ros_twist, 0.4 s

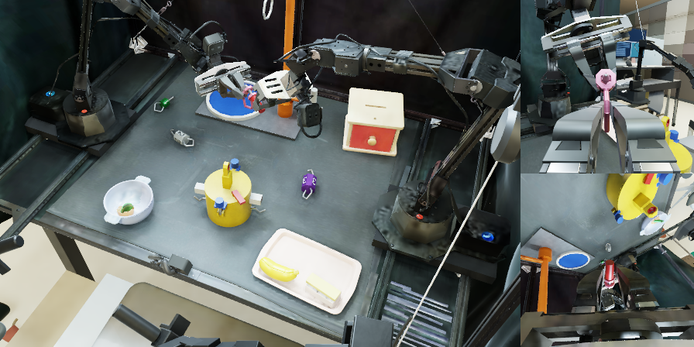R 25 -50 243, -2 56 -83, -85 42 31, 16. L 63 12 231, -56 -80 20, -82 57 3, 4. Camera -772 -386 948, 62 26 -74, 39 -92 0

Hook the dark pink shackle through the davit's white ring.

right_twist: {linear: {x: 0.000, y: 0.000, z: 0.000}, angular: {x: 0.00, y: 0.00, z: 0.00}}
right_gripper: {position: 0.000}
left_twist: {linear: {x: -0.001, y: 0.000, z: -0.001}, angular: {x: 0.00, y: 0.00, z: -0.01}}
left_gripper: {position: 0.000}
